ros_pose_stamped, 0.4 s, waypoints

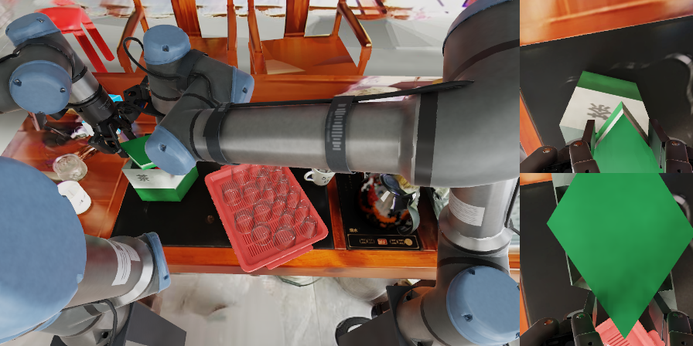R 347 221 175, 3 18 -98, 99 -14 0, 48. L 360 348 179, -3 -19 -98, 99 -15 0, 49. Camera -113 -4 753, 57 2 -82, 3 -100 -1
right_pose: {position: {x: 0.3465, y: 0.2210, z: 0.1752}, orientation: {x: -0.752, y: -0.652, z: -0.072, w: 0.060}}
right_gripper: {position: 0.0477}
left_pose: {position: {x: 0.3599, y: 0.3478, z: 0.1790}, orientation: {x: 0.755, y: 0.649, z: -0.073, w: 0.061}}
left_gripper: {position: 0.0485}

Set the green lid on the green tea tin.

right_pose: {position: {x: 0.3446, y: 0.2125, z: 0.1751}, orientation: {x: -0.752, y: -0.653, z: -0.071, w: 0.061}}
right_gripper: {position: 0.0483}
left_pose: {position: {x: 0.3599, y: 0.3553, z: 0.1786}, orientation: {x: 0.755, y: 0.649, z: -0.073, w: 0.061}}
left_gripper: {position: 0.0481}
